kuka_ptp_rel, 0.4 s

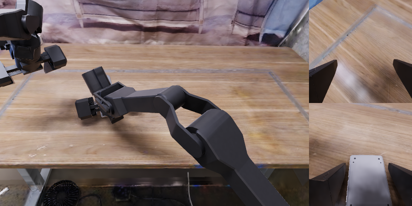R joints 43 152 119 -7 21 14, 535 157 15, 77 23 -60, 31 -95 4, 66. L joints 5 117 98 -38 -22 -28, 504 360 144, 47 42 -78, 65 -76 -2, 86. Camera -35 20 495, 76 -4 -65, -3 -100 3

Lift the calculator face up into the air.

R: PTP_REL {A1 -0.16, A2 -2.80, A3 -0.99, A4 -1.73, A5 -0.26, A6 0.22}
R: GRIP(75.9)
